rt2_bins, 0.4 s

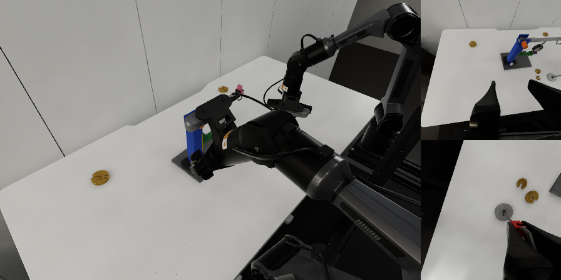R 256 -156 107, -5 13 -99, 89 45 1, 17. L 222 257 291, 64 -9 -76, -9 -99 3, 68. Camera -30 517 686, 50 -52 -69, -72 -69 0

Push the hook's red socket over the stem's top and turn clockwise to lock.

0 128 128 122 128 128 128 255 128 128 128 128 128 128 81
